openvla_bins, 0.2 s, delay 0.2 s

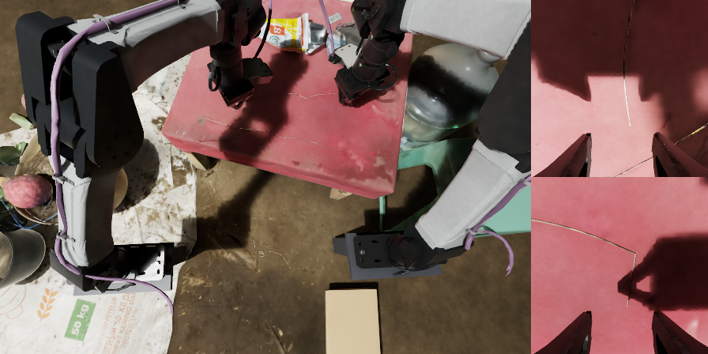R 218 -210 588, 0 23 97, 88 -46 11, 39. L -82 -200 582, -5 23 97, 50 85 -17, 39. Camera 563, 2 -23 -97

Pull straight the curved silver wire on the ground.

128 128 135 127 128 132 114 128 130 135 127 127 126 114
